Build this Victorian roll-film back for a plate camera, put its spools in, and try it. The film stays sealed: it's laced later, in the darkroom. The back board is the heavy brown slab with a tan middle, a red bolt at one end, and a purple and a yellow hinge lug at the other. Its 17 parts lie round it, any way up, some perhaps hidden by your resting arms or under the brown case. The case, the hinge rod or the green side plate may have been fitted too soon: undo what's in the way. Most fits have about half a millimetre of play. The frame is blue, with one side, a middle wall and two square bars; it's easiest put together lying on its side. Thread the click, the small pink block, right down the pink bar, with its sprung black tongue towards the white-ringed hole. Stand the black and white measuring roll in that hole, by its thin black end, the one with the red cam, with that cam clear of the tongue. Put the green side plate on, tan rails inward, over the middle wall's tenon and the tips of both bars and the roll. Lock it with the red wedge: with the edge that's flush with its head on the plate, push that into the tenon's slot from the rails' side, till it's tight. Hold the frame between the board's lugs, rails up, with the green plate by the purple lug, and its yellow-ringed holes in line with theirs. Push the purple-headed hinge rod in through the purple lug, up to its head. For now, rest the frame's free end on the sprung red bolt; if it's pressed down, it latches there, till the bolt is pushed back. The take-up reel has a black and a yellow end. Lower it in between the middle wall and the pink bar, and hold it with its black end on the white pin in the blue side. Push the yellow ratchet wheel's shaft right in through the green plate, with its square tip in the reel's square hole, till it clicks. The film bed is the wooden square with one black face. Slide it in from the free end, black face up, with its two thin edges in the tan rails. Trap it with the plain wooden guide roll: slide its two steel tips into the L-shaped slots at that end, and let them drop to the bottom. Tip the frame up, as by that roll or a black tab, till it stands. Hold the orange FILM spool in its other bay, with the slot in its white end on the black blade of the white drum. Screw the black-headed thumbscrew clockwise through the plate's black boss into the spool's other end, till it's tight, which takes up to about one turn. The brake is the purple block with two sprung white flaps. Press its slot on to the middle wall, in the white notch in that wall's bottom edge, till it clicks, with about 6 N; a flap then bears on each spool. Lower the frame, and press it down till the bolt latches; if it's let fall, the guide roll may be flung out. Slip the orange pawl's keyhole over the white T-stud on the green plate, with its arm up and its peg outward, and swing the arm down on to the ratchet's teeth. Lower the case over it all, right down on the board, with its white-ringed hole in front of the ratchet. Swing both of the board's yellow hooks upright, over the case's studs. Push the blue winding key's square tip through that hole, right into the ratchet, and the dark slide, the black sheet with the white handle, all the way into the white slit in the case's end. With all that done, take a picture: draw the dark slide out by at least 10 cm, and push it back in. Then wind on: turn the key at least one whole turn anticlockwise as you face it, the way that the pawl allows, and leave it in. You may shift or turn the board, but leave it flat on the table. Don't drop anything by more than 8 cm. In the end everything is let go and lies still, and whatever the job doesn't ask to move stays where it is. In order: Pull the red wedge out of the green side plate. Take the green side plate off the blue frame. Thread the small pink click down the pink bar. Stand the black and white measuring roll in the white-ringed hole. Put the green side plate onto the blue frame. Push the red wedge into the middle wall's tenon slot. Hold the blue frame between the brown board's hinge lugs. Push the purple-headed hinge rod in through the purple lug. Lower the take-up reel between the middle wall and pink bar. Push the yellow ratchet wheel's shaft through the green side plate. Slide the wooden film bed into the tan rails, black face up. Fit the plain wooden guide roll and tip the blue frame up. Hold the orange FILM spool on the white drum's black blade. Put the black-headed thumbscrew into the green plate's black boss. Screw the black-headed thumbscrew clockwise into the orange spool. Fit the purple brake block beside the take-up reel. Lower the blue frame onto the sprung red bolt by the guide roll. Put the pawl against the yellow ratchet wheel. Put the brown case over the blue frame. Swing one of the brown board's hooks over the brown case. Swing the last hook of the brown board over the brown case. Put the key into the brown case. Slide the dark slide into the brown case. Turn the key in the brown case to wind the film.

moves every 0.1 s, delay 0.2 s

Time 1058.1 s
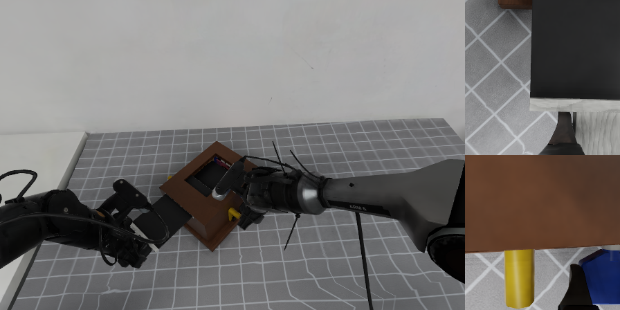C549 R511635334500590543561466571039 L447626304518596523576501436045

L506497511
L506497510
L506498510
L506498510
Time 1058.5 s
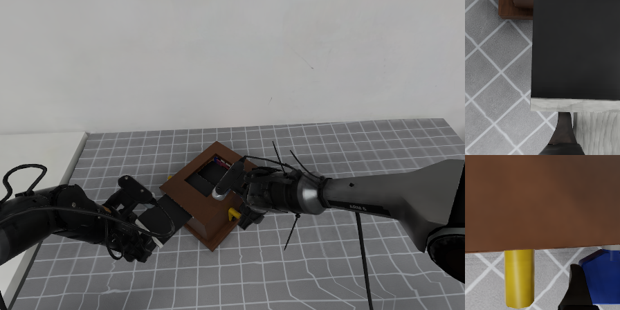C549 R511635334500590543561466571039 L449626307519596523577500436045

L505498510
L506498510
L506498510
L506497510
